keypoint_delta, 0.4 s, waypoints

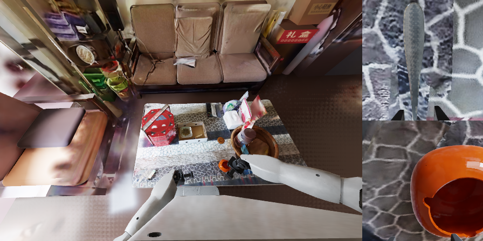R 354 898 139, 1 100 1, -71 0 71, 36. L -22 980 72, 16 99 2, 17 -1 -98, 20. Base. Camera 997, -2 86 52, 100 2 0

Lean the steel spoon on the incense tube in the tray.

R500500500503500497497500503 L500499502496501521503501482 B500500500
